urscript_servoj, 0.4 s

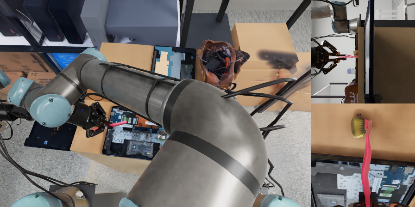R joints 144 -53 80 -86 -108 150, 286 183 71, -3 -57 -82, 100 -2 -3, 9. L joints 129 -30 83 -53 -136 90, 362 521 -26, -9 -100 0, -1 0 -100, 7. Camera 68 1 762, 41 1 -91, 1 -100 -1
servoj([2.5172, -0.9224, 1.3885, -1.5027, -1.8806, 2.6130]) # right
rq_move(228) # right
servoj([2.2482, -0.5168, 1.4461, -0.9271, -2.3733, 1.5711]) # left
rq_move(234) # left

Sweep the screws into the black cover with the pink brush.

servoj([2.5613, -0.7763, 1.1275, -1.3763, -1.8578, 2.6528]) # right
rq_move(255) # right
rq_move(255) # left
